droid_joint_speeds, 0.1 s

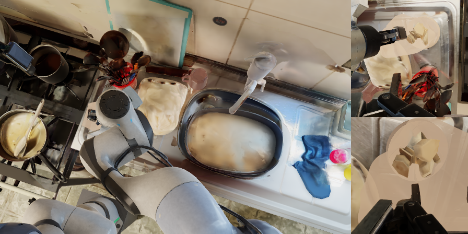R joints 45 7 11 -123 9 144 36, 332 276 370, 3 26 -96, -23 94 25, 50. L joints 0 -18 28 -95 -2 68 26, 332 434 694, -10 -23 -97, 0 97 -23, 88. Camera 186 -1 1368, 22 7 -97, 30 -95 0

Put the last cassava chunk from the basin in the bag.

[-0.04, -0.34, -0.03, 0.06, 0.02, -0.38, -0.01, 0.00, 0.00, 0.00, 0.00, 0.00, 0.00, 0.00, 0.00, 0.00]
